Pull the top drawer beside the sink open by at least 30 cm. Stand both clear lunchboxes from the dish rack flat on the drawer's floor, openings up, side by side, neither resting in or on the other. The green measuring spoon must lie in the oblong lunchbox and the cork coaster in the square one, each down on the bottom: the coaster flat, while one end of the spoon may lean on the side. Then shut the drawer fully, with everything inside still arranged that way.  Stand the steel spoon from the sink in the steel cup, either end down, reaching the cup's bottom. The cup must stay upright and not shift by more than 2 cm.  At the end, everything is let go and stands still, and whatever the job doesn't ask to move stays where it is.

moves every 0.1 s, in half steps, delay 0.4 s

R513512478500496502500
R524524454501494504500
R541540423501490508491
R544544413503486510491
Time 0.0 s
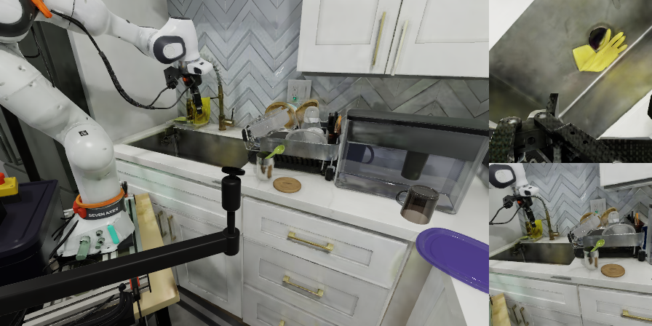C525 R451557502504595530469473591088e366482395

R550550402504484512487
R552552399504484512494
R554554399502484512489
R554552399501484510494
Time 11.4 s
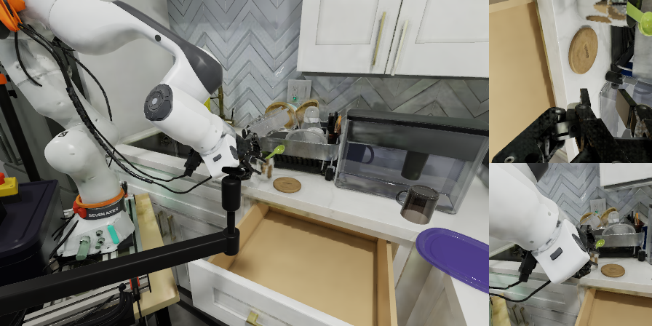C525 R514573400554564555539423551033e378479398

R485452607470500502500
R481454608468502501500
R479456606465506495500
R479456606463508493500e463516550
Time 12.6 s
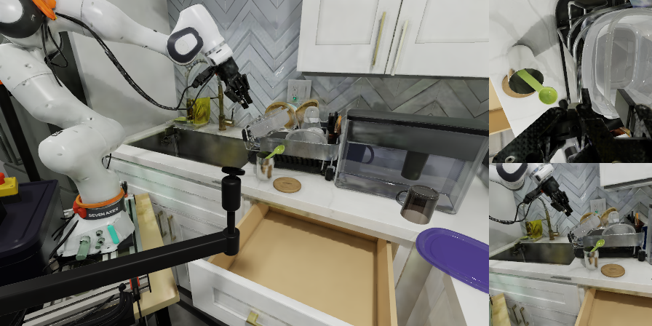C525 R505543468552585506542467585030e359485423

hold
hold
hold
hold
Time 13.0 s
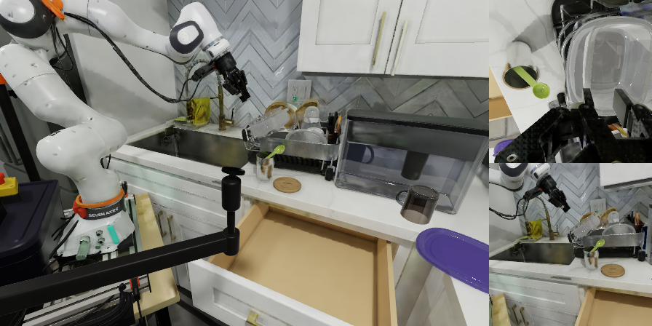C525 R503540475553585498544474586028e359487428

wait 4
R512522500
R524544500502500498500
R543572502501500496500
R549580503501500494500
R543570504
R537554503
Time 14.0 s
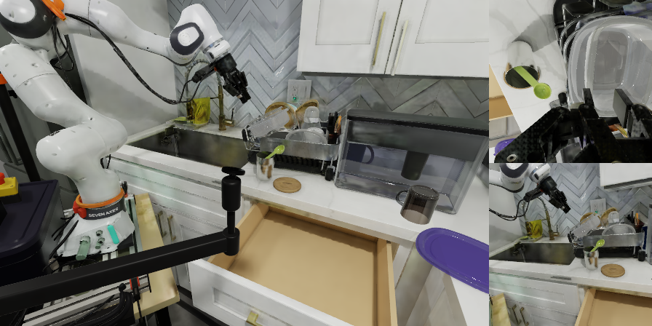C525 R505543475554584497544475586028e360486429

R527536502
R523528503
R513514504502500500472
R505504503502500500472
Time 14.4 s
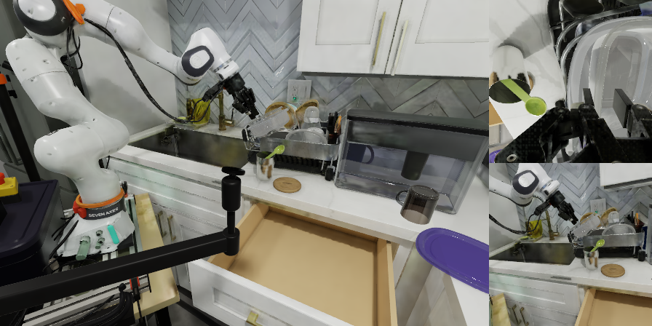C525 R513557474556583498543473586028e369484432

R499498504502500500475
R498500502500500500485
R498500500500500500490
R498500500500500500491
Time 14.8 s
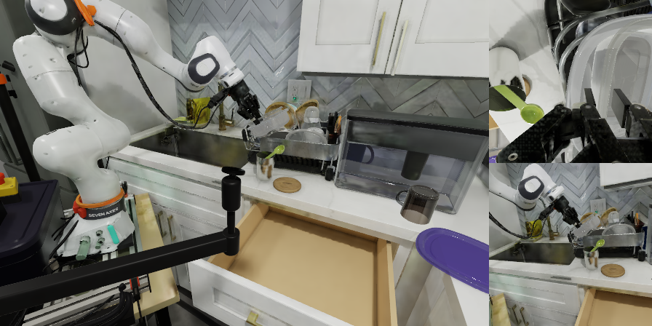C525 R517562474556583498543473586020e374483432

R485474506500500500491
R473450510
R457424508
R452418503501500504491
R463442455503500508491
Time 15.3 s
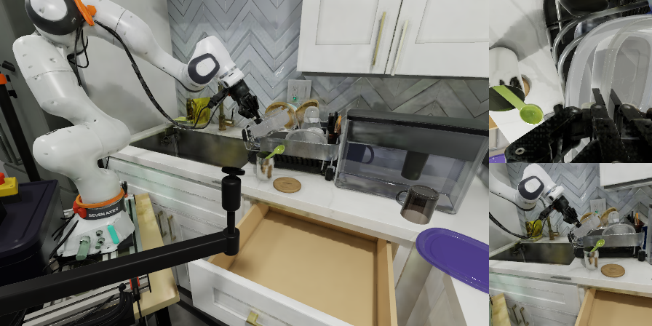C525 R517562475557582498543472586010e373484432

R475466411506500511491
R494500374506500513491
R498510375506500513491
R500518377506500513491
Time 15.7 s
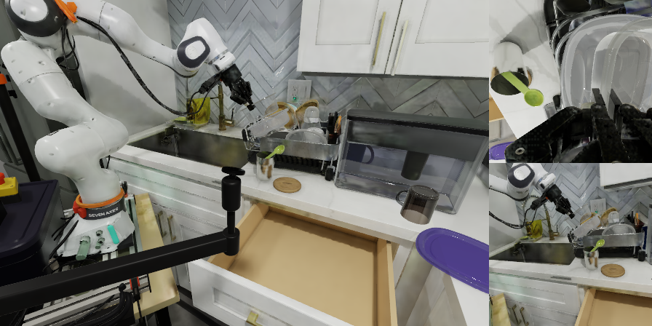C525 R508547475556583498544472586010e364485430

R504522374508500513491
R511536381508500513491
R520546386506498513491
R531562392506500513491
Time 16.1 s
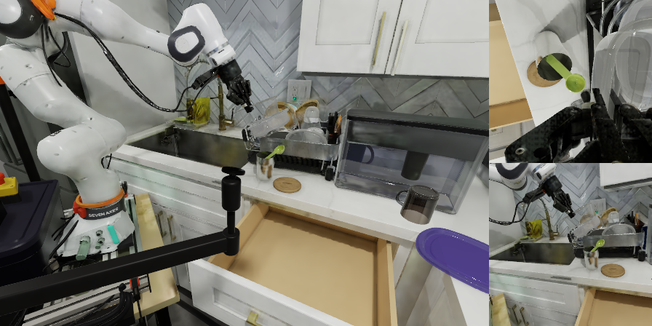C525 R507546451548588501547473584010e360485424

R535566394506500513491
R541576405506500513491
R543576409508500513491
R548584414508500513491
